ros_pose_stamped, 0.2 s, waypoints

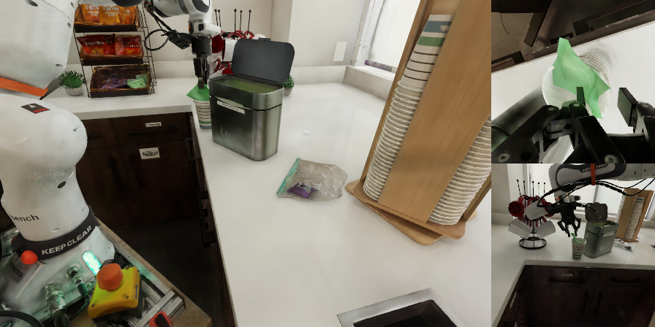R 602 174 157, -27 -22 -94, 82 46 -34, 39. Camera -64 -502 406, 69 49 -54, 58 -81 2
pose: {position: {x: 0.6021, y: 0.1741, z: 0.1568}, orientation: {x: -0.494, y: -0.852, z: 0.165, w: 0.063}}
gripper: {position: 0.0394}

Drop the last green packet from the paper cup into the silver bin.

pose: {position: {x: 0.5973, y: 0.1717, z: 0.1565}, orientation: {x: -0.493, y: -0.854, z: 0.157, w: 0.057}}
gripper: {position: 0.0396}
